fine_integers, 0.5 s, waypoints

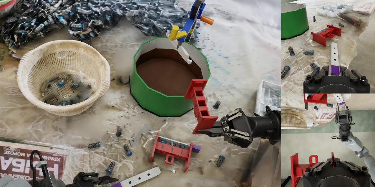R 345 -64 202, -4 100 0, -100 -4 0, 5. L 288 110 10, 29 -80 -52, -94 -34 0, 31. Camera 9 197 851, 55 -17 -82, -9 -99 14
34532,-6394,20202,-12353,11894,12406,491,28814,10959,1003,19118,-13408,10700,3125

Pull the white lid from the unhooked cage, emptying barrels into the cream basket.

34531,-6386,20208,-12339,11928,12354,0,28827,11349,2145,19140,-13217,10742,3219
